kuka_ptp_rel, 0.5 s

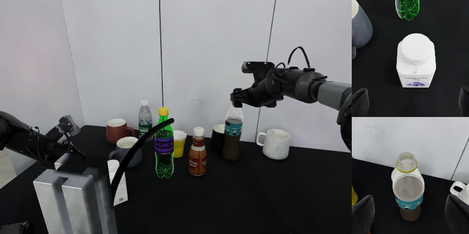R joints 20 93 -82 0 25 1, 469 -160 262, 80 26 -54, 29 -96 -3, 71. L joints 26 52 -30 -48 61 91, 212 252 138, 51 -46 -73, -69 -72 -2, 90. Camera -242 -90 512, 89 19 -41, 21 -98 0

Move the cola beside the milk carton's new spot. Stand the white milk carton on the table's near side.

R: PTP_REL {A1 0.03, A2 1.82, A3 -1.63, A4 0.03, A5 -0.73, A6 -0.22}
R: GRIP(69.8)
L: PTP_REL {A1 0.24, A2 1.44, A3 -0.08, A4 -0.92, A5 0.29, A6 2.36}
L: GRIP(89.8)
